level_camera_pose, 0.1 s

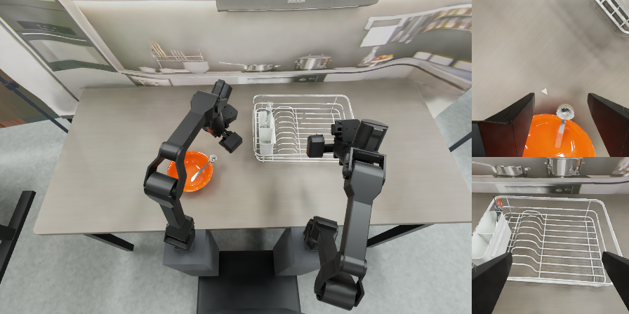R 278 644 423, -3 56 83, 100 -1 4, 86. L -75 759 500, 6 98 19, 71 10 -70, 50. Camera 909, -2 88 48, 100 2 0
R569661356497556583600499504086 L481690375506598519571510430050

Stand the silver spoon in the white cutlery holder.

R569661356497557582600499504086 L474692366500600502563502422050
